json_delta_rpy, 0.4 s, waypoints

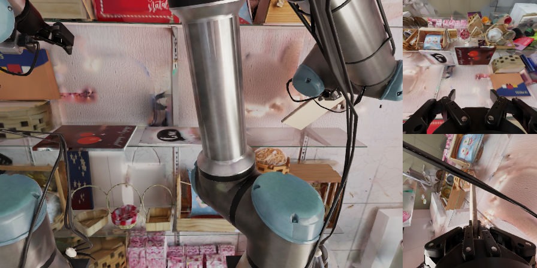R 477 -503 225, 68 -30 -67, 73 39 56, 14. L 373 291 361, 83 1 -55, 0 100 2, 88. Camera -342 -67 418, 93 -5 -38, -4 -100 2

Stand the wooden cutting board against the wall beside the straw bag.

{"right": {"position": {"x": 75.0, "y": 47.2, "z": -19.3}, "rotation": {"roll": -21.9, "pitch": 8.9, "yaw": -25.5}, "grip": 0.00}}
